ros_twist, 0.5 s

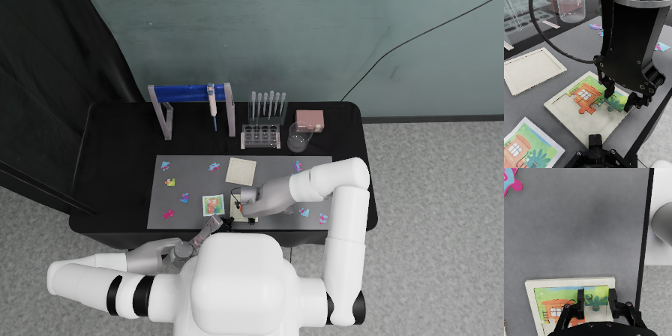R 294 -27 21, 0 0 -100, -100 -1 0, 30. L 271 54 18, 64 -61 -47, -69 -72 0, 0. Camera 19 -30 1186, 38 1 -93, 4 -100 1

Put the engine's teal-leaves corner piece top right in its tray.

right_twist: {linear: {x: 0.000, y: 0.002, z: 0.006}, angular: {x: 0.00, y: 0.01, z: 0.00}}
right_gripper: {position: 0.000}
left_twist: {linear: {x: 0.000, y: 0.000, z: 0.000}, angular: {x: 0.00, y: 0.00, z: 0.00}}
left_gripper: {position: 0.000}
